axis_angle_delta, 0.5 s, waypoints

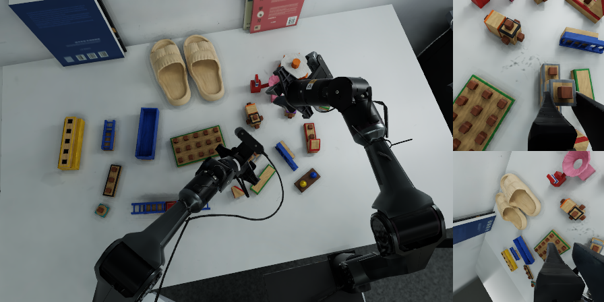R 448 -178 228, 44 42 -79, -63 -48 -61, 27. L 336 -90 75, 29 -43 -86, -82 -57 0, 31. Camera 118 13 930, 29 -6 -96, -19 -98 0

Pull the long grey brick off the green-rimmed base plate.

right rotation: -0.85 0.49 0.21 0.1; gripper: 2.7
left position: 0.0 -0.1 -1.0; rotation: 0.26 0.30 0.92 0.1; gripper: 1.7
